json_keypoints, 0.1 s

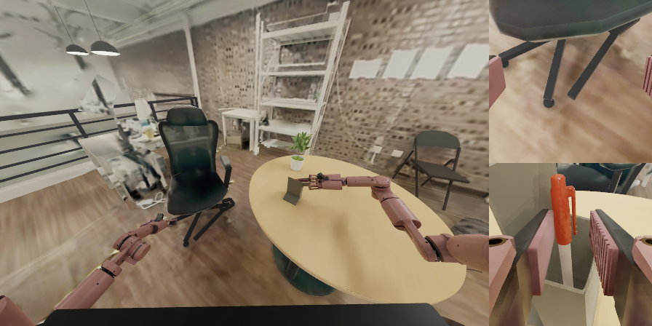R 644 -314 127, 42 84 -35, 91 -40 14, 23. L 589 444 -106, 76 1 -65, 0 -100 -2, 81. Base. Camera 54 1 611, 86 -1 -52, -1 -100 0
{"right": {"points": [593.9, -414.5, 169.6, 625.0, -305.7, 124.3, 664.0, -322.8, 130.3]}, "left": {"points": [497.5, 442.5, -28.6, 588.6, 393.1, -107.4, 588.9, 494.0, -105.6]}, "base": [0.0, 0.0, 0.000]}

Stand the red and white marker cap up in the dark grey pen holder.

{"right": {"points": [578.9, -444.4, 201.0, 610.1, -335.6, 155.7, 649.4, -353.0, 161.7]}, "left": {"points": [497.5, 442.7, -28.5, 588.6, 393.3, -107.3, 589.0, 494.2, -105.5]}}
